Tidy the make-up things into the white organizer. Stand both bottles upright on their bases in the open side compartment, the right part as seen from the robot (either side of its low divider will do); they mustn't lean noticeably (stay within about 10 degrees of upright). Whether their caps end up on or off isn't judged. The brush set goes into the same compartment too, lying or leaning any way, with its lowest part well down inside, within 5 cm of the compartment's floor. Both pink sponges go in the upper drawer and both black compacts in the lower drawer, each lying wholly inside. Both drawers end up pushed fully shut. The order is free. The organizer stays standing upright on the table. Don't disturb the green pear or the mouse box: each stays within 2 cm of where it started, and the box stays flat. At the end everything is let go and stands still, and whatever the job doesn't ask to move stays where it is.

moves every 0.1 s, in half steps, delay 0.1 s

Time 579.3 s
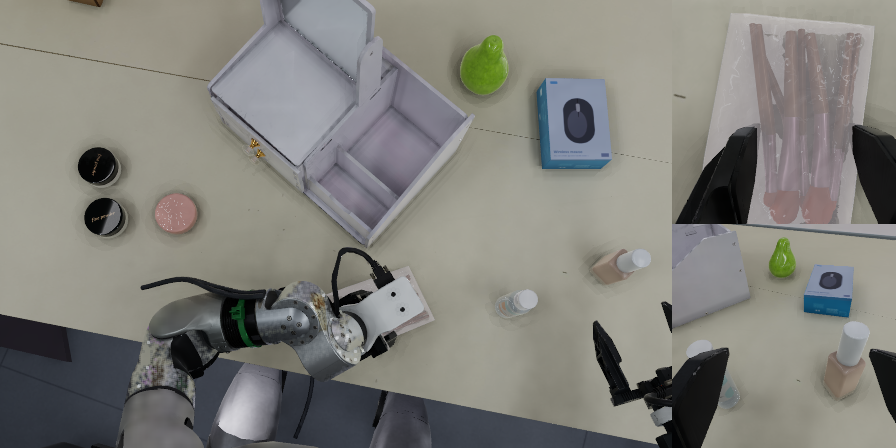C577 R584681268474529592597507525080e565674193 L518718270543587524549500413049e458683263

L487410527521504465490
L472384548525510457490
L462374578531508456490
L464376592533504455490
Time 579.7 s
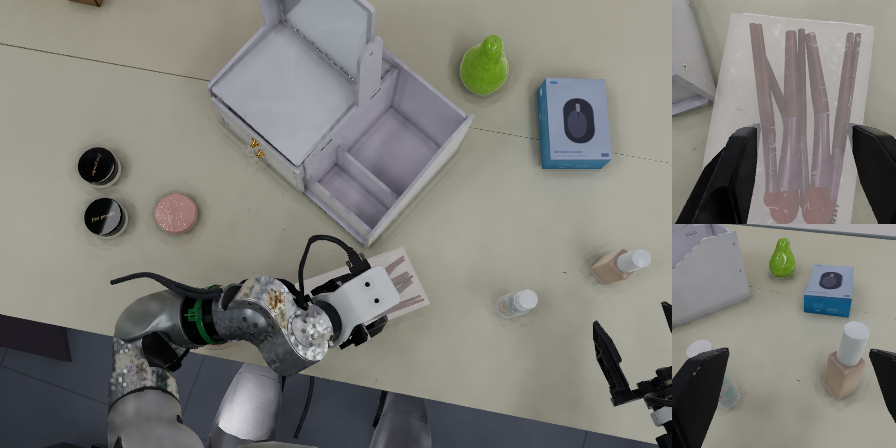C577 R584681268474529592597507525080e565674193 L514704276558575532546502411049e450680263

L476398613533482455490
L486416633533462455490
L500438629527450457490
L499456621521448465490
